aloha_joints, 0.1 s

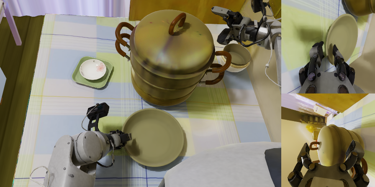R joints -46 -83 93 -74 -25 13 64, 634 -134 282, 64 69 -34, 4 -47 -88, 121. L joints 97 -77 -85 -104 42 3 -56, 354 149 30, 44 -52 -73, 0 -82 58, 28. Camera -4 200 852, 54 -12 -83, -7 -99 10
[1.698, -1.342, -1.486, -1.812, 0.726, 0.047, -0.975, 0.23, -0.802, -1.451, 1.620, -1.292, -0.437, 0.223, 1.117, 1.00]

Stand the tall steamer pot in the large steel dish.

[1.740, -1.314, -1.529, -1.897, 0.696, 0.067, -1.023, 0.25, -0.802, -1.451, 1.620, -1.292, -0.437, 0.223, 1.117, 1.00]
